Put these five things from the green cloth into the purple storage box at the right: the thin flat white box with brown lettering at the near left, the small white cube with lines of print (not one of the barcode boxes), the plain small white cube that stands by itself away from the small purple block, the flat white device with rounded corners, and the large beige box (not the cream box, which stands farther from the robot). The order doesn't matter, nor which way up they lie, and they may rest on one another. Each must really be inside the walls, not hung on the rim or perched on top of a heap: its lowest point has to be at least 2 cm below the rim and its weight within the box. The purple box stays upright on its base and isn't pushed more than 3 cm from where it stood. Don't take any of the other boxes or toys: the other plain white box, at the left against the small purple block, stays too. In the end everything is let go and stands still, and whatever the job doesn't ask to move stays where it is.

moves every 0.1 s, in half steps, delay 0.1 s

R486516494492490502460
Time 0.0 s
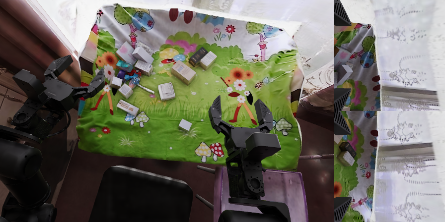C573 R554624301510526596599501490108e534654177 L443628332537526589592502461108e399657212

R474532489485480501460
R474532484479474499460
R471536483474470498472
R478528487475468495488e598472542
R479526490474466493495e635448528
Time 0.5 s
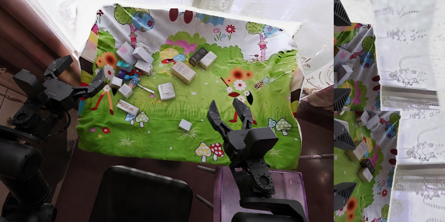C573 R544634298487543589599503513062e545651181 L443628332537526589592502461108e399657212

R495526489473470491500
R491530487470466490500e639414521
R494530488472466485500e617410528
R488530490474468484500
R477530489475466486500
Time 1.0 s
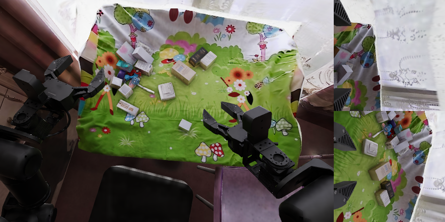C573 R539642294466565568591502542059e576633188 L443628332537526589592502461108e399657212

R478528489476464483500e576396535
R481530489478466480500e568390537
R484534486477466478500
R478534487479464477500
R477532489482464478500
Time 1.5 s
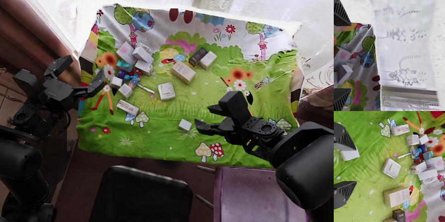C573 R532650290460582540572502569059e590611199 L443628332537526589592502461108e399657212

R472536485484464477500e504440561
R470540486486466473500
R476534488489474479500
R476528488493480486500
R490514494496490493500
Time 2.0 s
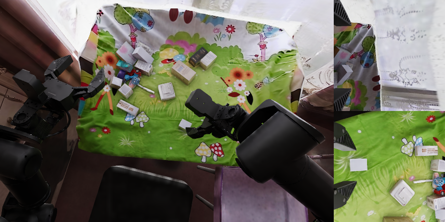C573 R524660286468593518550500586059e590601213 L443628332537526589592502461108e399657212

R495504498e501486506
Re504488503
R504498503
hold
hold
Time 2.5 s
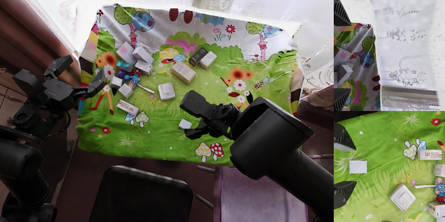C573 R523661286470594516548500588059e589599215 L443628332537526589592502461108e399657212

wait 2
R498522501
R495544503
R490562503
R488568504
R489562501
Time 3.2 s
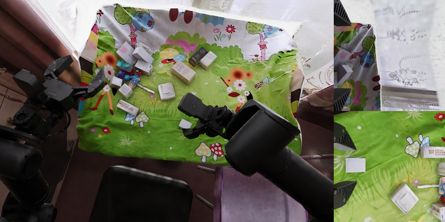C573 R522669287470594517548500588059e588602215 L443628332537526589592502461108e399657212

R490552498
R491540500e496504505
R494536501e497502504
R499526503
R496522502
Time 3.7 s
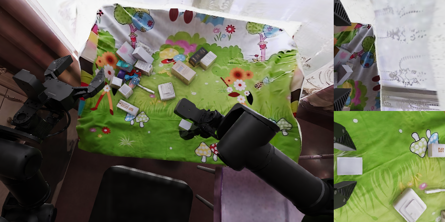C573 R520680288470594516548500588059e587605215 L443628332537526589592502461108e399657212

R497512499
R499506498
hold
hold
hold
R500502500500500500460
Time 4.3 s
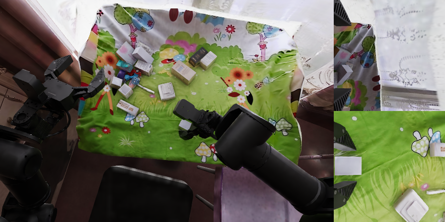C573 R520682288470594516548500588059e586606215 L443628332537526589592502461108e399657212

R500502500500500500460
R500500500500500500462
R500500500500500500480
R498502501500500500483
R498502501500500500483
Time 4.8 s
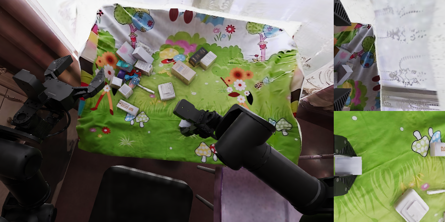C573 R520682288470594516548500588029e586606215 L443628332537526589592502461108e399657212

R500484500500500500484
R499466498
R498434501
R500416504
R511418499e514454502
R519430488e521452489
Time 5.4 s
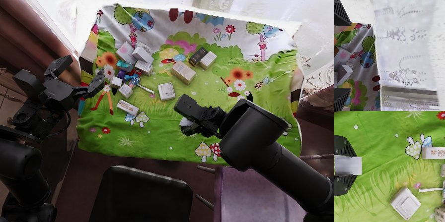C573 R520670287469594515548501588030e587602216 L443628332537526589592502461108e399657212

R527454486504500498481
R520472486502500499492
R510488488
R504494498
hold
